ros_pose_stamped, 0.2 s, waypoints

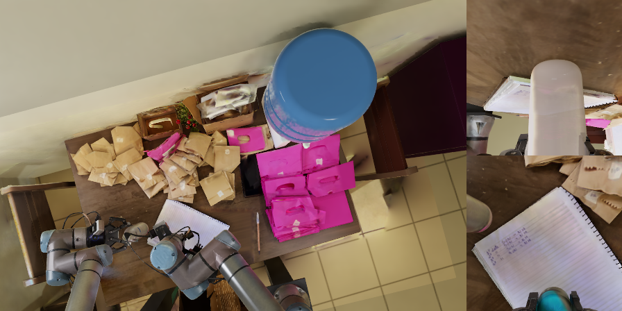R 361 43 139, 0 1 -100, 29 -96 -1, 33. L 418 210 87, -16 -93 -34, 99 -17 0, 51. Camera 518 -209 1534, 7 -1 -100, -23 -97 -1
right_pose: {position: {x: 0.3606, y: 0.0435, z: 0.1386}, orientation: {x: -0.989, y: -0.146, z: 0.000, w: 0.003}}
right_gripper: {position: 0.0329}
left_pose: {position: {x: 0.4176, y: 0.2101, z: 0.0869}, orientation: {x: 0.625, y: 0.529, z: -0.440, w: 0.368}}
left_gripper: {position: 0.0512}

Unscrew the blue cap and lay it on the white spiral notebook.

right_pose: {position: {x: 0.3494, y: 0.0156, z: 0.0658}, orientation: {x: -0.989, y: -0.146, z: 0.000, w: 0.003}}
right_gripper: {position: 0.0000}
left_pose: {position: {x: 0.4176, y: 0.2101, z: 0.0868}, orientation: {x: 0.626, y: 0.529, z: -0.440, w: 0.368}}
left_gripper: {position: 0.0113}
